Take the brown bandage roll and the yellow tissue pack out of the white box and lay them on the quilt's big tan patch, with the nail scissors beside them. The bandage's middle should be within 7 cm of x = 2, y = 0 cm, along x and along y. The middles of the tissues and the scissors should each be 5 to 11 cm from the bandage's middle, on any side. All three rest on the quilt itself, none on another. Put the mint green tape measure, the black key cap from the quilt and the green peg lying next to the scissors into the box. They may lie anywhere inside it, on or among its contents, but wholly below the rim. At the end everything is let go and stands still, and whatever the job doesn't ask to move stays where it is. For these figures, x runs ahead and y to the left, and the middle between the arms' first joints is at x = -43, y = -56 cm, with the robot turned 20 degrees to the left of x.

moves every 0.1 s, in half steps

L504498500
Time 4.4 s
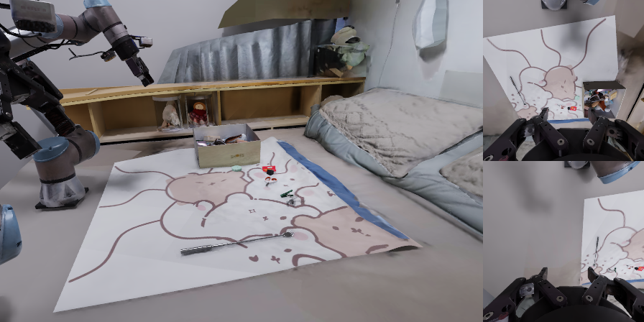C521 R442531328548588507486500599088 L413530510547588507486500599087

L517494499502504504500
L539488499504508505500
L565480498509514509500
L597478498511520513500
L626478500514526515500
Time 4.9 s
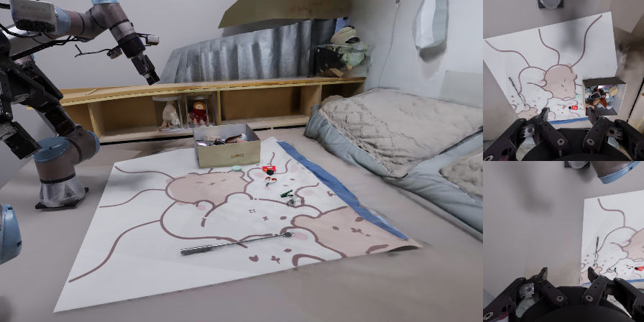C521 R442531328548588507486500599088 L419528510545589507490497599087

L658484502516532519500
L687494506517536523500
L716512512517542525500
L738536519517546527500
L757564528516548530500
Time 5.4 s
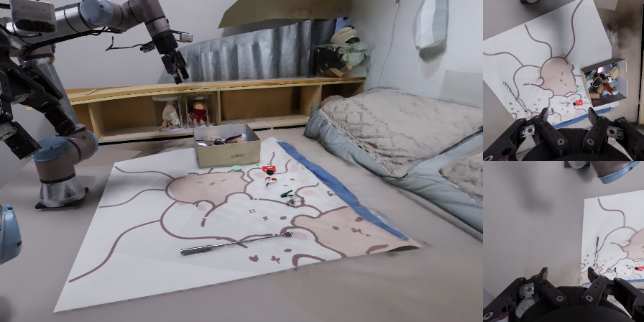C521 R442531328548588507486500599088 L449528510535593507512488599087

L700560524513538523500
L708584531511540523500
L714612540509542524500
L733648551508546527500
L685626544506538522500
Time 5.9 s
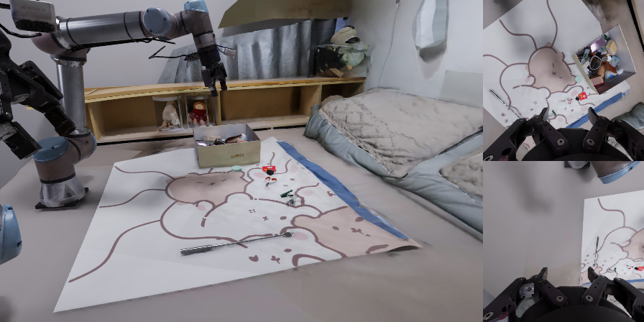C521 R442531328548588507486500599088 L479539515525596507532485593087

L687654553504540522500
L682682561504542522500
L641650550502532519500
L643678558502536519500
L639700564501538520500
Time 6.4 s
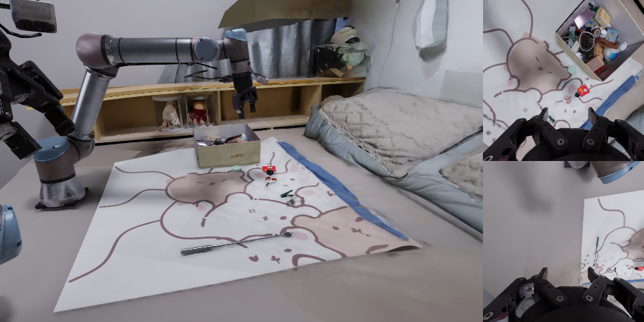C521 R442531328548588507486500599088 L507565523515599505554488584087

L607664553499530516500
L605686558500532518500
L596698561497532517500
L588712564497534517500
L577714563497532517500
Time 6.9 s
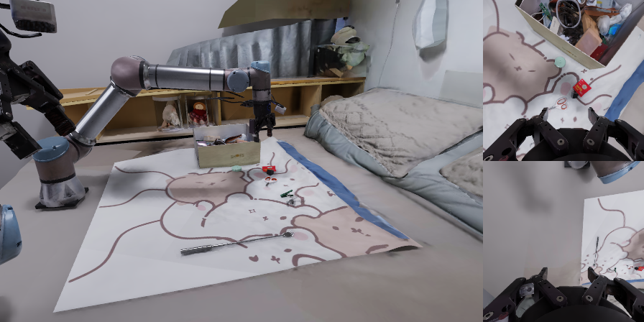C521 R442531328548588507486500599088 L523594532506600502568494573087

L561698557496530515500
L546668549497524512500
L531626536497518508500
L518582524498512505500
L509548514499506503500
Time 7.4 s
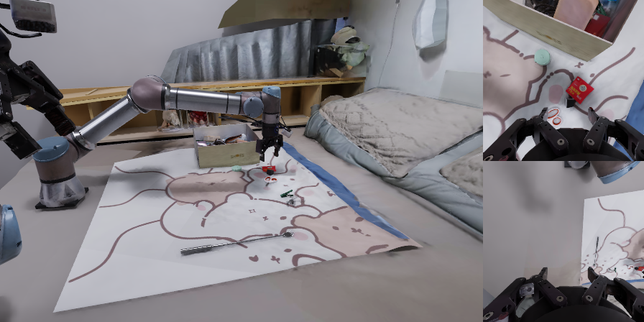C521 R442531328548588507486500599088 L530616538500600501576499565087

L506526508
L504512503
L502506504
L501504502
hold
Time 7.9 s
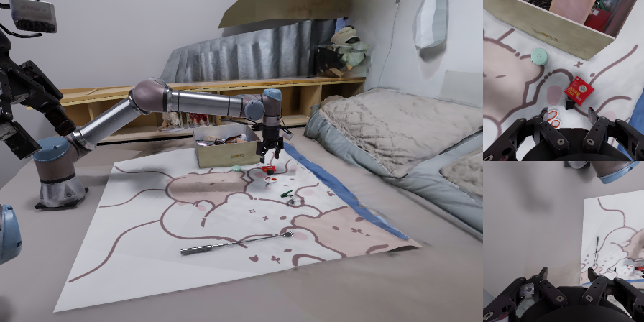C521 R442531328548588507486500599088 L530619539500600500577500564087

hold
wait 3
L503512501498500501460
L506522504498502501460
L507532505500502500460
L507538505
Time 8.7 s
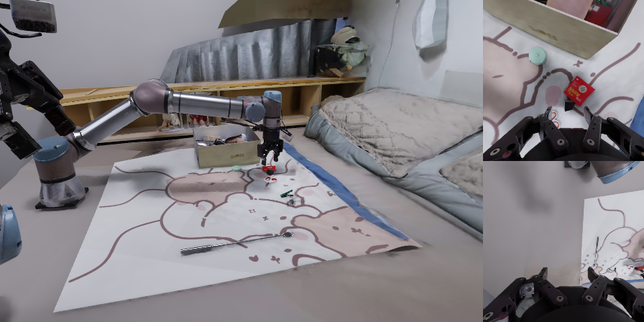C521 R442531328548588507486500599088 L531622540500600500577500564065

L507544505500500500472
L504546505500500500487
L502546504
L501540502
L500534500
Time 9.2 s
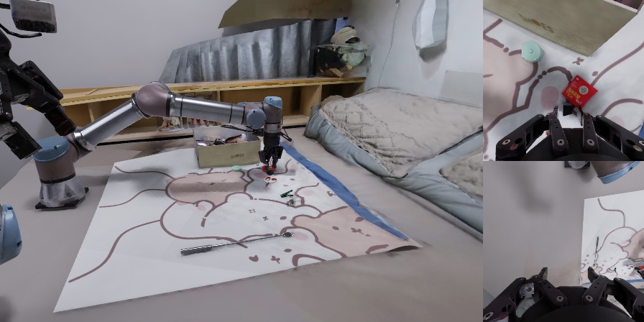C521 R442531328548588507486500599088 L532627540500600500577500563044

L500526500
L500520500
L500514500
L500508500
L500506500500500500460
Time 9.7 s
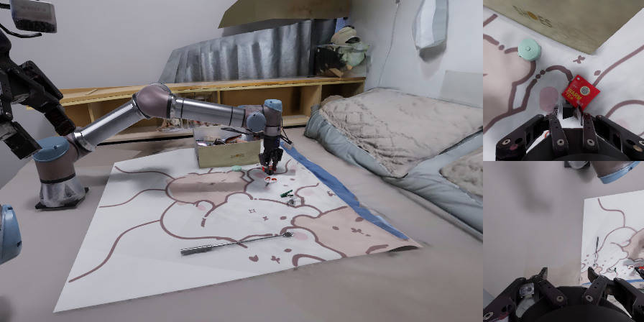C521 R442531328548588507486500599088 L532631540500600500577500563044

L500504500500500500460
L500502500500500500460
hold
L500500500500500500471
L500500500500500500476
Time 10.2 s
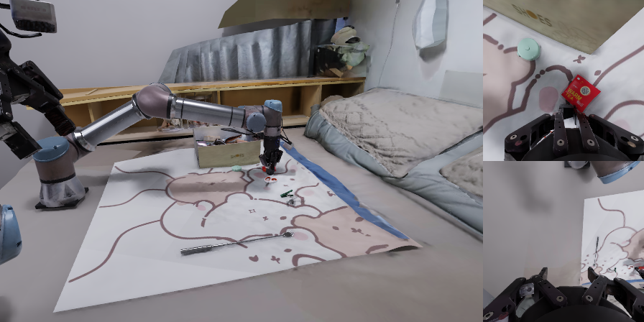C521 R442531328548588507486500599088 L532631540500600500577500563023

L498488501500500500476
L498476501500500500476
L496464502
L497452504
L499442503
L500440504
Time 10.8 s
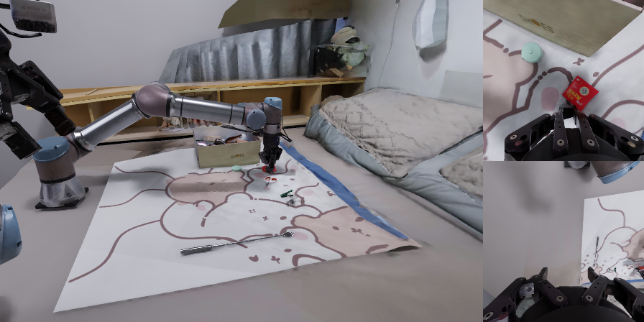C521 R442531328548588507486500599088 L531627541499600500577501563023

L499442503
L498442505
L497442508
L495442509
L496440511
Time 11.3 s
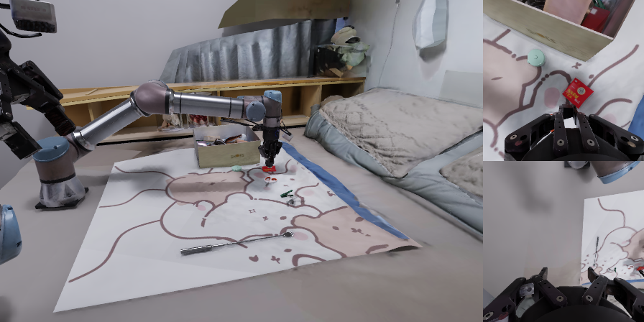C521 R442531328548588507486500599088 L531621541499600500577501563023

L494440512
L494440512
L494440512
L494442510
L494442510
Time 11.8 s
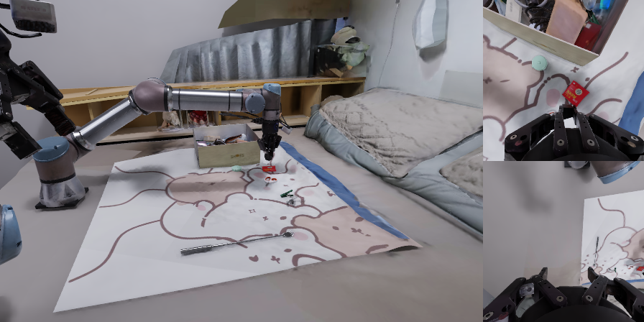C521 R442531328548588507486500599088 L530613543499600500577501563023

L492442511
L493442512
L493442512
L493442512
L493442512
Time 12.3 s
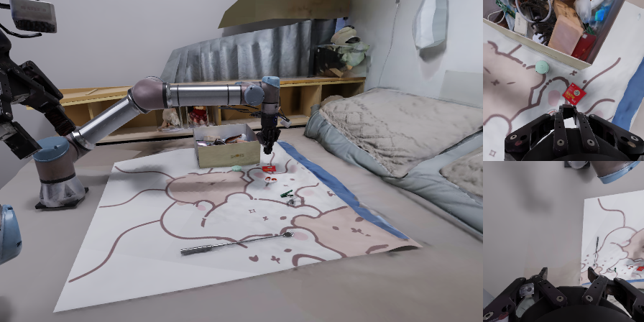C521 R442531328548588507486500599088 L529607545499600500577501563023

L493442512
L493442512
L492442511
L492442511
L494446510
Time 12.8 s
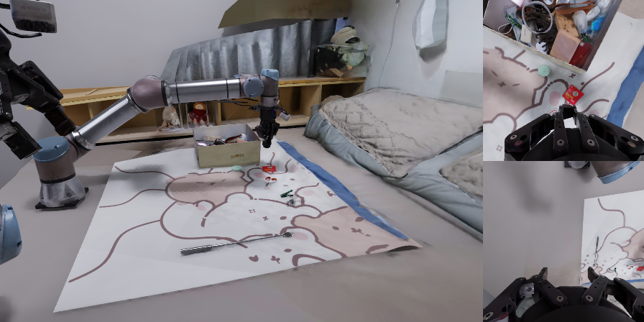C521 R442531328548588507486500599088 L527599547499600500577501563023

L495458507
L498468505
L499478503
L499484503
L500488500
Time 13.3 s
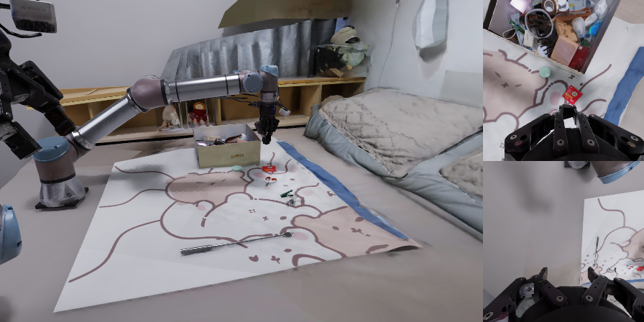C521 R442531328548588507486500599088 L527595547500600500577500563023

L500490500
L500490500
L500492500
L500494500
hold
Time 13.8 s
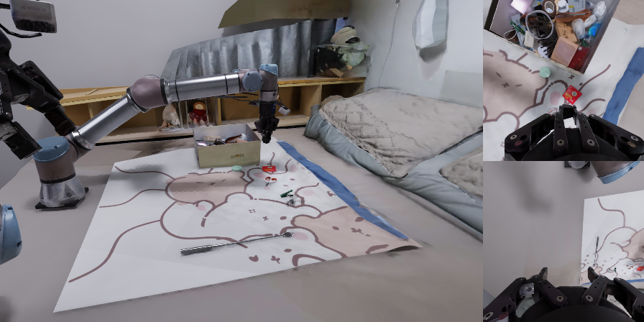C521 R442531328548588507486500599088 L527594547500600500577500563023

hold
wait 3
L485502529
L446502605500504500490
L385500701500508500490
L395500688500508500490
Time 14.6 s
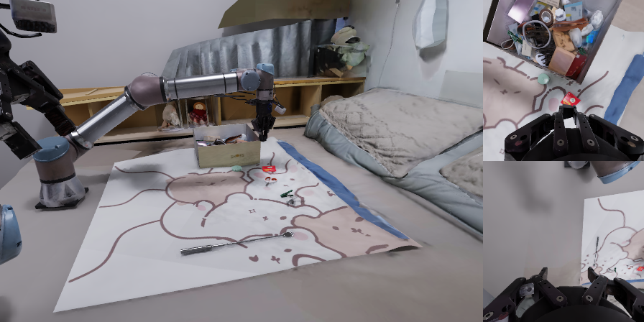C521 R442531328548588507486500599088 L521594558500600500578500562023

L339500748500512500490
L370500688500510500490
L325502723500512500490
L363500668500508500490
L337502678500510500490
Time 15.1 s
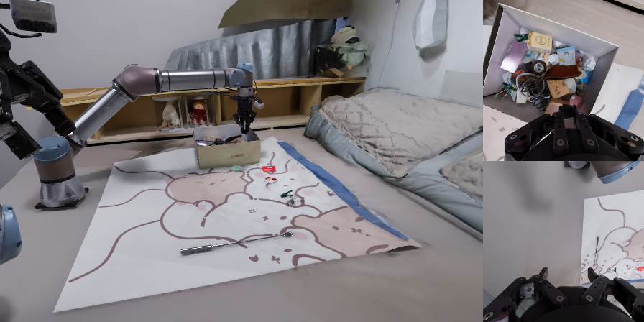C521 R442531328548588507486500599088 L502594587500600500581500558023

L352502650500508500490
L386502610
L424502572
L458502538
L480502518
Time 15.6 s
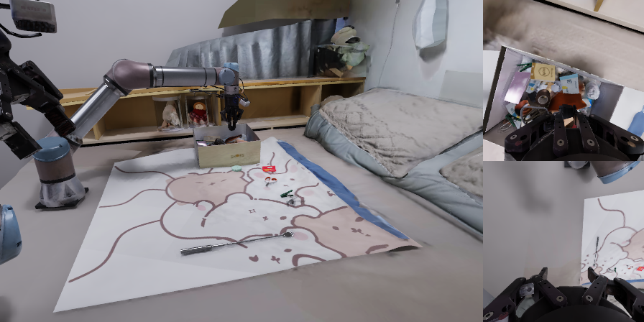C521 R442531328548588507486500599088 L484594605500600500583500556023

L490502507
L495502503
hold
hold
hold
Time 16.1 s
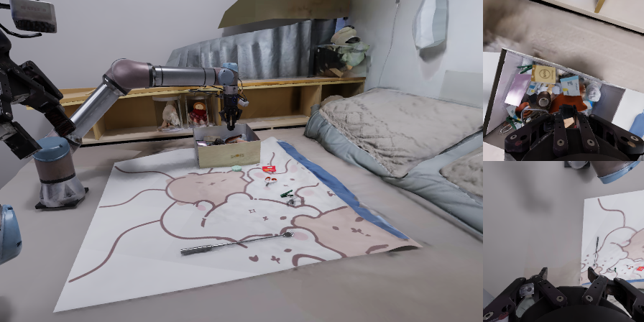C521 R442531328548588507486500599088 L483594606500600500583500555023

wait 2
L497506508
L494514516
L489522523
L485530529
L482538531
L481538534
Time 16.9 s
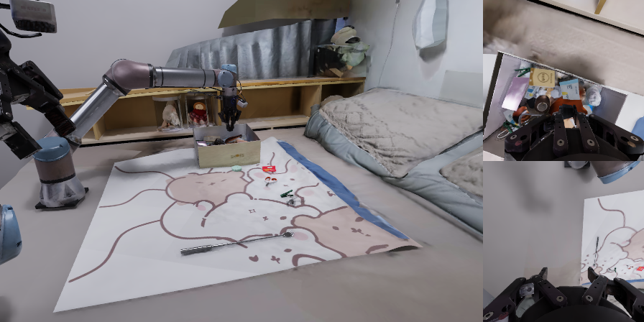C521 R442531328548588507486500599088 L481596609500600500583500555023

L481538534
L482540531
L483542530
L484544527
L484546527
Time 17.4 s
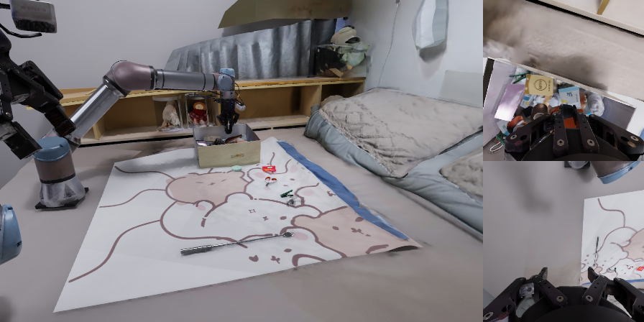C521 R442531328548588507486500599088 L479601614500600500583500555023

L486548522
L489552519
L491550513
L494544510
L496538506
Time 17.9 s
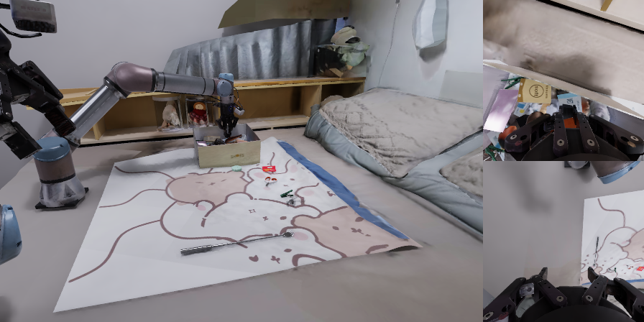C521 R442531328548588507486500599088 L477608616500600500583500555023

L497532504
L498526501
L498520501499500503515
L498516501499500503515
L498512501499500503515
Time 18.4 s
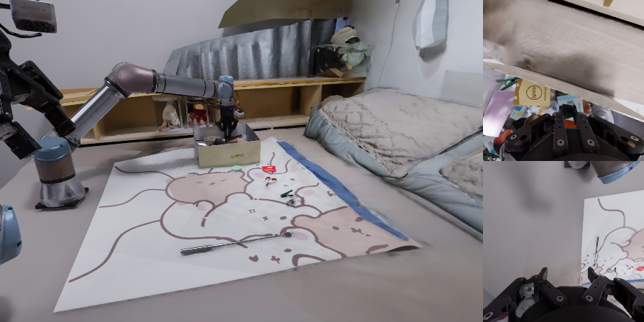C521 R442531328548588507486500599088 L477610617500600500583500555026

L498508501500500500515
L500494500500500500510
L499482498
L498470496
L495462489501488502500
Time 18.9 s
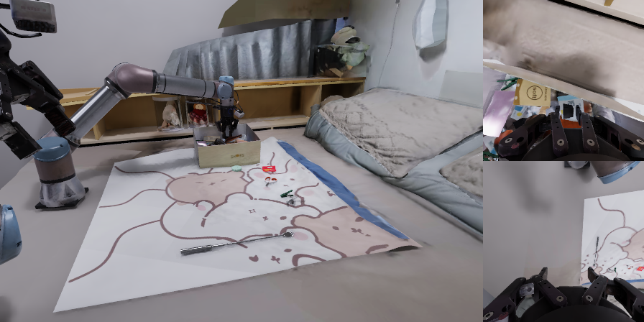C521 R442531328548588507486500599088 L477610616500600500583501556038

L493456481504478503500
L492456475505468506500
L493466477504472505500
L492472473505470506507
L492472469505468506507
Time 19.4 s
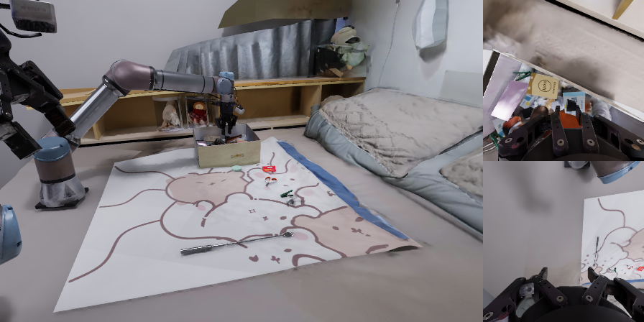C521 R442531328548588507486500599088 L476605614497600501576501565038

L490472465506464508507
L492476470503470507507
L490476469503468507505
L490476469503466507500
L490474465505462506500
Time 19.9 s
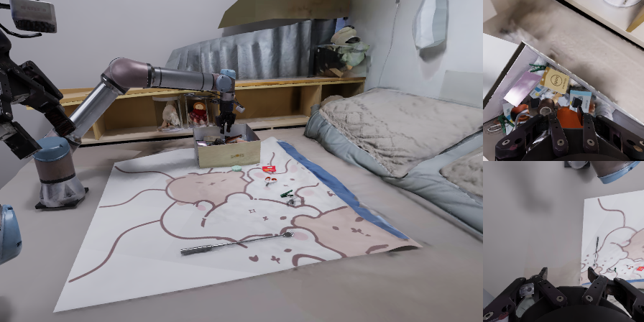C521 R442531328548588507486500599088 L474601609493600503562502578047

L491478471504470505500
L492476469505468506500
L491474467505466506500
L490472465506462508500
L491478471505470506500
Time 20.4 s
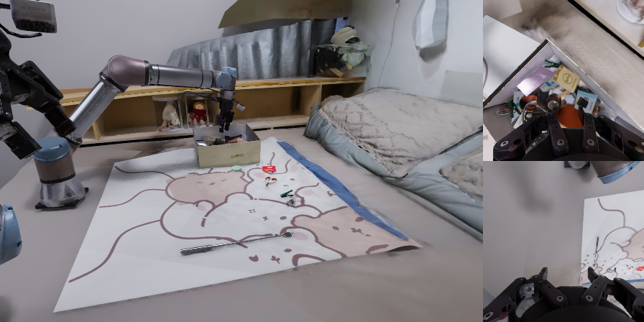C521 R442531328548588507486500599088 L473598604489599504547502588049

L490476469505468506507
L489476468505466506507
L490472465503462507507
L491478471503470505507
L492476469503468507500
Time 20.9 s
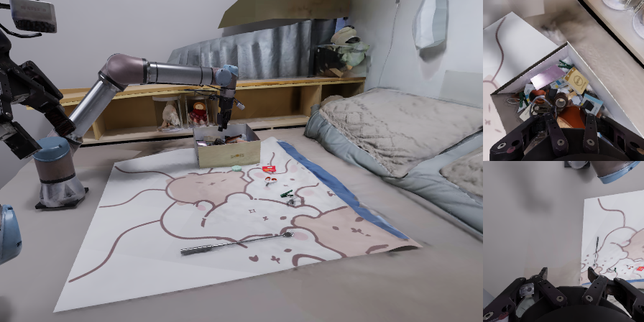C521 R442531328548588507486500599088 L471595600484599503531502595056

L492472469505468506500
L493476472505472506500
L494480478504478505500
L496486487503486501500
L498490492503492501500
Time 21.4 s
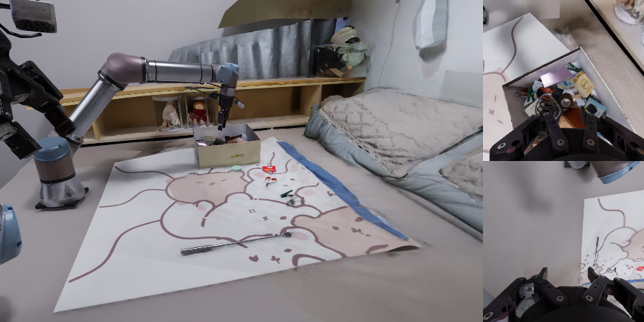C521 R442531328548588507486500599088 L470593596481598503519501598056

L500492496
L501494497
L499496498
L499496498
L500496500
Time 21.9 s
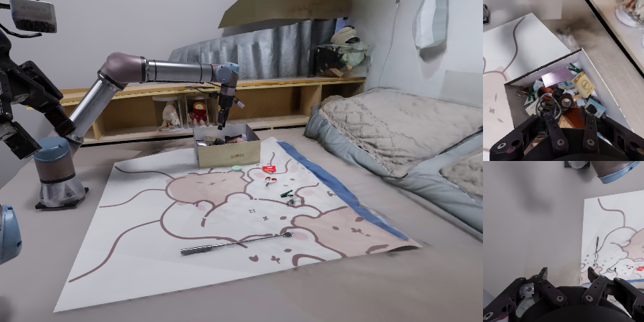C521 R442531328548588507486500599088 L470592596481598504517500599056

hold
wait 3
L498512501
L496524500499502498500
L494536501
L492544502
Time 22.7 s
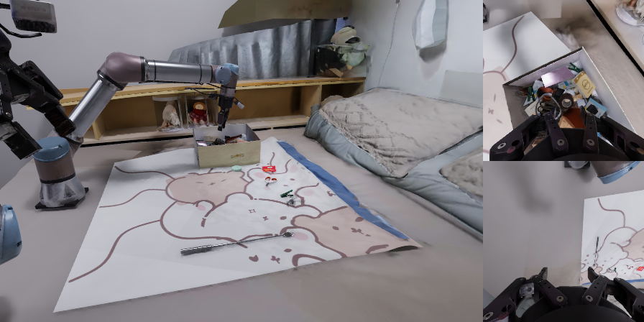C521 R442531328548588507486500599088 L470594596481598504518500598056

L490546503
L490548503500502500500
L490548503
L490548503500504500500
L491548504
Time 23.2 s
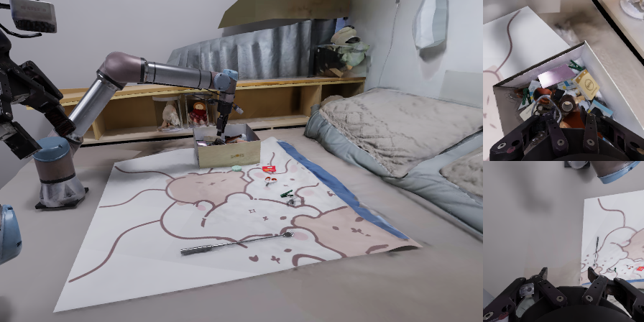C521 R442531328548588507486500599088 L469601596481598504519500598056

L491550504
L491550504
L490552503
L490546503
L492542502
